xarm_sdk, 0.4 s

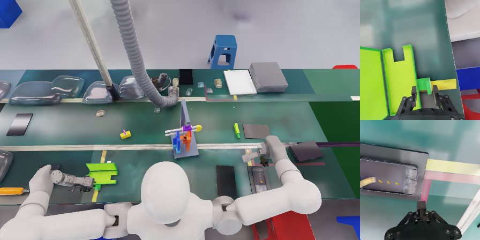R 327 -587 60, -2 -17 -99, 99 13 -4, 0. L 214 468 88, 6 -44 -90, -99 10 -11, 31. Camera -97 -16 1244, 55 -3 -84, -4 -100 2
right.set_servo_cartesian([327.2, -587.0, 60.1, -177.5, 9.4, 97.7])
right.set_gripper_position(0)
left.set_servo_cartesian([214.3, 468.0, 87.5, -173.1, -25.5, -98.5])
left.set_gripper_position(374)

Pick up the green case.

right.set_servo_cartesian([328.9, -587.2, 55.3, -177.7, 10.2, 96.7])
left.set_servo_cartesian([207.5, 487.5, 81.8, -179.1, -25.0, -90.3])
left.set_gripper_position(389)
